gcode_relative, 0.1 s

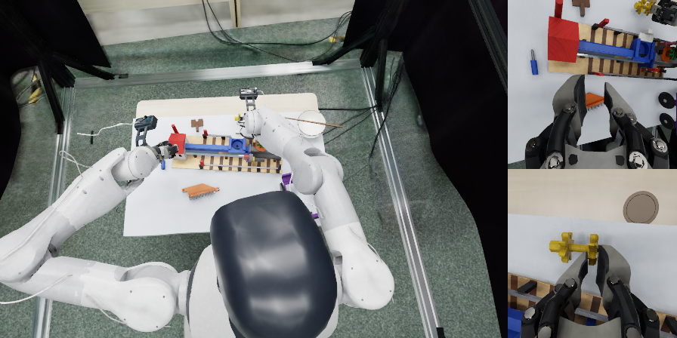R 650 0 50, 53 16 -83, 7 -99 -14, 9. L 459 260 224, 55 -30 -78, 0 -93 36, 20. Camera 9 16 1235, 33 -2 -94, -5 -100 0

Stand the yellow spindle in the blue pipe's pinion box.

T1 G91 G1 X-0.8 Y0.2 Z4.1 A0.0 B0.0 C0.0 S0.0
T2 G91 G1 X0.0 Y0.0 Z0.0 A0.0 B0.0 C0.0 S20.1
